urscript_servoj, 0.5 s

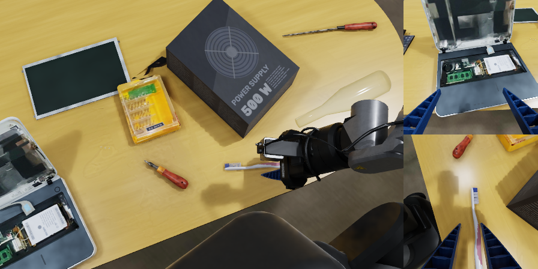R joints -24 -93 77 -117 118 -2 79, 236 -267 48, 32 47 -83, 82 -58 -1, 32. L joints 22 12 22 -122 -123 -55 -46, 332 317 109, 78 -22 -59, -28 -96 -1, 101. Camera 127 -13 1128, 23 -16 -96, -58 -82 0
servoj([-0.4194, -1.6165, 1.3353, -2.0369, 2.0666, -0.0291, 1.3704]) # right
rq_move(175) # right
servoj([0.3897, 0.2092, 0.3765, -2.1329, -2.1400, -0.9669, -0.7948]) # left
rq_move(0) # left

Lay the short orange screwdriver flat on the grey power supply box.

servoj([-0.1552, -1.1095, 0.6696, -2.3130, 2.6056, -1.0157, 2.0170]) # right
rq_move(133) # right
